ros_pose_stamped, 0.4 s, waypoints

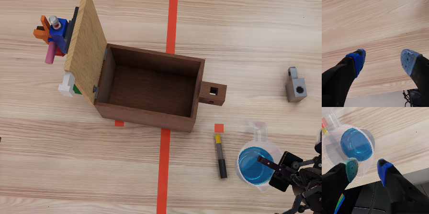R 192 -225 122, 25 2 -97, -40 -91 -12, 27. L 262 322 203, 49 -1 -87, -25 -96 -13, 48. Camera 128 1 819, 24 1 -97, 6 -100 0
right_pose: {position: {x: 0.1922, y: -0.2249, z: 0.1224}, orientation: {x: -0.969, y: 0.210, z: -0.123, w: 0.037}}
right_gripper: {position: 0.0268}
left_pose: {position: {x: 0.2617, y: 0.3218, z: 0.2030}, orientation: {x: -0.957, y: 0.140, z: -0.252, w: 0.031}}
left_gripper: {position: 0.0483}

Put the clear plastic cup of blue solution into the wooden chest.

right_pose: {position: {x: 0.1857, y: -0.2315, z: 0.1111}, orientation: {x: -0.963, y: 0.245, z: -0.104, w: 0.044}}
right_gripper: {position: 0.0267}
left_pose: {position: {x: 0.2617, y: 0.3218, z: 0.2030}, orientation: {x: -0.957, y: 0.140, z: -0.252, w: 0.032}}
left_gripper: {position: 0.0492}
